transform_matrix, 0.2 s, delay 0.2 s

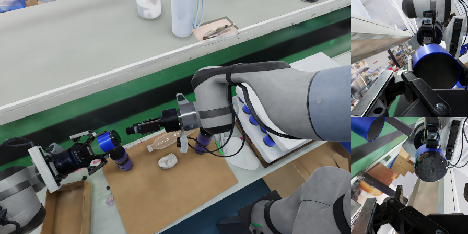R 448 57 303, 26 96 -12, -52 25 82, 88. L 445 135 287, -2 -98 19, -89 -7 -45, 60. Camera 138 40 852, 45 -22 -87, -43 -90 0
right matrix: -0.815 -0.516 0.263 0.448 0.152 0.246 0.957 0.057 -0.559 0.820 -0.122 0.303; gripper: 0.088
left matrix: -0.459 -0.888 -0.018 0.445 0.176 -0.071 -0.982 0.135 0.871 -0.454 0.189 0.287; gripper: 0.060

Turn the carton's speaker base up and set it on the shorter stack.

right matrix: -0.827 -0.494 0.269 0.449 0.179 0.221 0.959 0.059 -0.533 0.841 -0.094 0.301
left matrix: -0.498 -0.867 -0.004 0.459 0.229 -0.127 -0.965 0.120 0.836 -0.482 0.262 0.297; gripper: 0.019
